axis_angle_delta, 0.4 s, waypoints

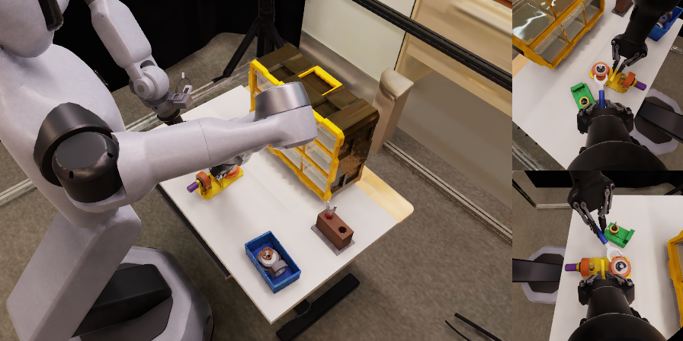R 361 21 31, -4 35 -94, 100 10 0, 10. L 346 135 57, 19 -27 -94, -81 -59 1, 18. Camera -55 -728 1128, 38 50 -78, 79 -61 0

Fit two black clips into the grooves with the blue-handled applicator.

right position: 0.0 0.1 0.1; rotation: 0.52 0.84 -0.15 0.1; gripper: 2.1
left position: -0.1 0.0 1.6; rotation: -0.61 -0.79 0.01 0.8; gripper: 0.0
